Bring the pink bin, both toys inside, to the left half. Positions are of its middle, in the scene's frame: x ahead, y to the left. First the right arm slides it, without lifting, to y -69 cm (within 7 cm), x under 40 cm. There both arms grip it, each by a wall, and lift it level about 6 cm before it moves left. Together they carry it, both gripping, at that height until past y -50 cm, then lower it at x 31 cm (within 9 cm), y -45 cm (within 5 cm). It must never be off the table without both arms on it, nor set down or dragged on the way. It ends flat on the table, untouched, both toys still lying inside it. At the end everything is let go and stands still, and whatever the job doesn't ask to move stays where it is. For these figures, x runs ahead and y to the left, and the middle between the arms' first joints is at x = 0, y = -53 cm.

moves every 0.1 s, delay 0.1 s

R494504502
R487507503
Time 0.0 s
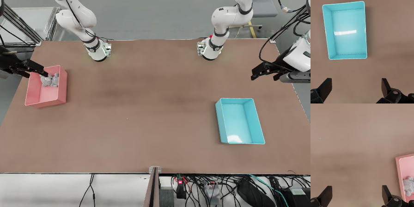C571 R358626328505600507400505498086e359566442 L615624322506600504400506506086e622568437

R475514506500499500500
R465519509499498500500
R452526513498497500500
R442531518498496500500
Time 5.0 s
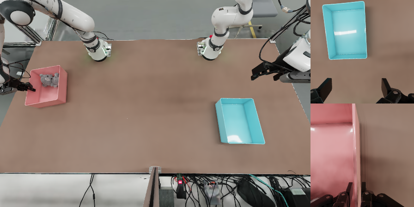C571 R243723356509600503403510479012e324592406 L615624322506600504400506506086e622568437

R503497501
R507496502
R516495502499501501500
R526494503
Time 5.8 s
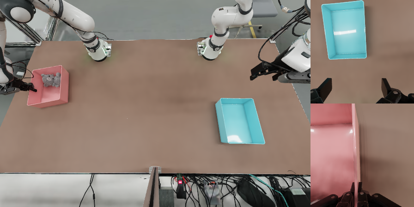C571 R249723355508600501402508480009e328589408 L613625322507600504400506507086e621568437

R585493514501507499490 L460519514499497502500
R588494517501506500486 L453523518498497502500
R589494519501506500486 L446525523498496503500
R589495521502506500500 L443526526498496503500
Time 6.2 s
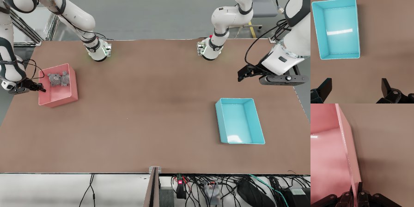C571 R270723355509600500402509485005e336581413 L602631324506600505400506507086e620567438

R587493521501506500500 L442526528498496504500
R586493520501506500500 L443527528498496504500
R586494521501505500500 L444527527498496504500
R586494520501505500496 L444527527498496504500
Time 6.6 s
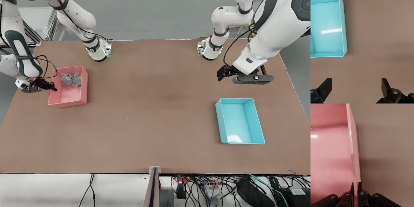C571 R292723358509600500401509491004e344575420 L584640330504600504400504505086e618567441

R585494519501504500514 L444527527498496504500
R584493518500504500500 L444526526498496503500
R584493518500503500500 L444526526498496503500
R583493518500503501490 L444526525499496504500
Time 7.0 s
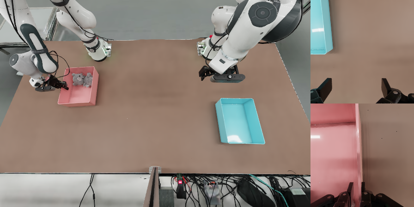C571 R315723360509600501401509495016e350571428 L567649337503600503400502504086e616567443

R583494519500502501486 L443527524499496504500
R583495518499502500486 L443528522499495504500
R582495518 L441529520500495504500
R580495518 L440530520500496504500
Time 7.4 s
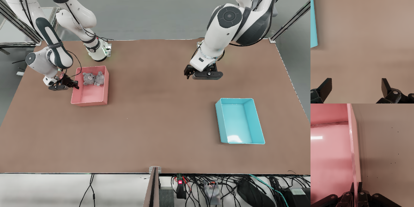C571 R335722362509600501400509497004e354568433 L552656343501600501400501502086e614567443

R580495517 L440530519500496504500
R580495516 L440531519500496504500
R580495516 L441530518500496503500
R580496516 L441530517500496503500
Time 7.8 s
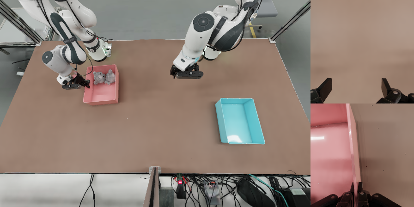C571 R360722364509600501400509496005e359567438 L532667351497600501400497500086e610569438

R579496515 L442530516499496502500
R578496515 L442530513498497502500
R577496514 L442531511498497501500
R577497512 L442532510498497501500
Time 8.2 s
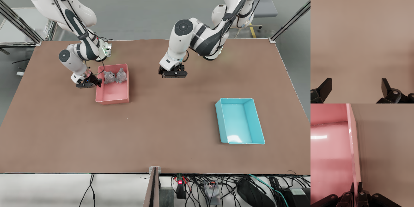C571 R383722366509600501400509496005e364567439 L515676358494600502400494497086e605571432

R574498510 L442535509498497501500
R573501508 L442537509498497502500
R565504506 L445541508499497502500
R559507505 L447544507499497501500
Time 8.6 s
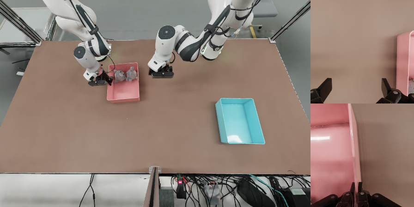C571 R404720369510600500401510497005e368567439 L499687364492600501400492495086e597576425

R548509503 L455545504
R541509501 L461544500
R531508501 L471539496
R525507501 L479534493
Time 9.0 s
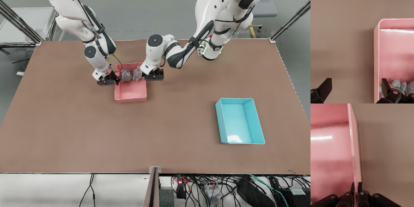C571 R417721370510599500401510497005e372568436 L487701368491600502401492494086e589584417

R518506502500498501496 L487523492497499500500
R514505502500495502514 L491515491497499500500
R511505502500496502500 L494506492497499500500
R510505503501497501500 L495501492497498500500
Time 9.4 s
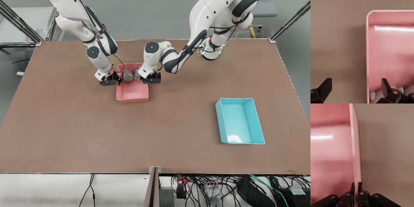C571 R420721370510600500401510495009e373569435 L483709368491600503401491494086e585589414

R508505503501498501490 L496498493496499500500
R504505503501499501486 L496498493496499500500
R503505504501499501486 L497499494497499500500
R503504503 L498499494497498499500
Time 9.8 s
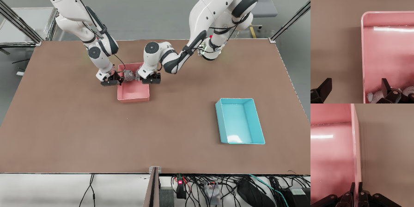C571 R422722370510599500401510494005e374569434 L483709368491600502401491494086e585589413

R503504503 L498499495
R503503503 L498499496
R502502502 L499500498
R502501502
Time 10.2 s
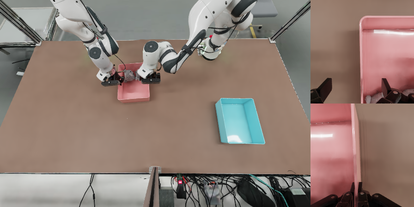C571 R422722370510600501401510493004e374570433 L482709366491600499401491493086e584589414

hold
hold
hold
hold
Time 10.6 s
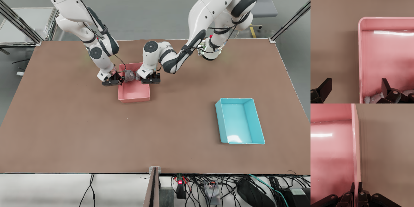C571 R423723371509600501401509493004e374570433 L482709366491600499401491493086e584589414

hold
hold
hold
R499500500500500500490 L498514501500500500460
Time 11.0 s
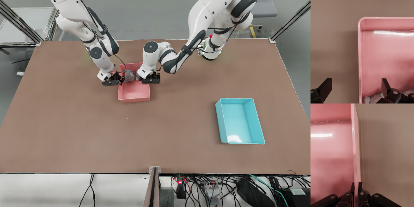C571 R423723371509600501401509493004e374570433 L482709366491600499401491493086e584590413

R499500500500499500496 L496529500500499500460
L494537500500499500460
R499501500500498500497 L492540500500499501460
L492528499500499502460
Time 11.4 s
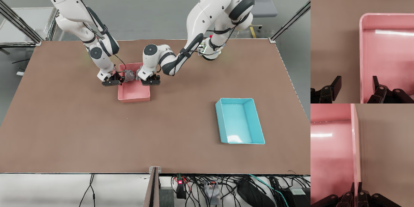C571 R423723371509600501401509493004e374570433 L483714366493600499401493492057e583592412

L493514499500499502460
L495503498499499502468
L496497497499499501483
R498501499 L501497498499499500495
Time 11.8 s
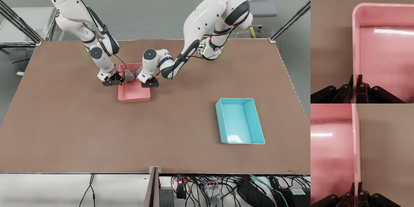C571 R423723371509600501401509492004e374570433 L480722367492600500401492492005e580596410

R498501499 L502498498
R497501499 L502498498
R498501499 L502498498
R498494499 L502490498
R498488499 L502483498
R498477499 L502473498
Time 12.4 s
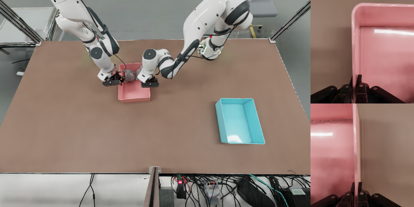C571 R423723371509600501401509491004e374570433 L480722366492600500401492491003e580596410

R497467500 L501463499
R496460502 L500456500
R494456503 L499453501
R494461506 L498459504
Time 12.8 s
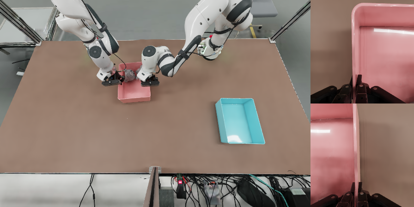C571 R424717369509600502401509491004e373569437 L481715365493600498401493491003e581593412

R494468508 L498467506502500502497
R494478508 L498478506503500503497
R494487509 L498486506504500503497
R494492509 L498491506504500503497
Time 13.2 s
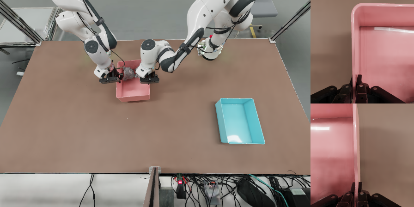C571 R424710368509600501401509490004e370567443 L481707364494600496401493492003e583590415

R495493509 L499492506504500502497
R495493508 L499492506504500502497
R495493508 L499492506504500502497
R495494508 L499492505504500502497
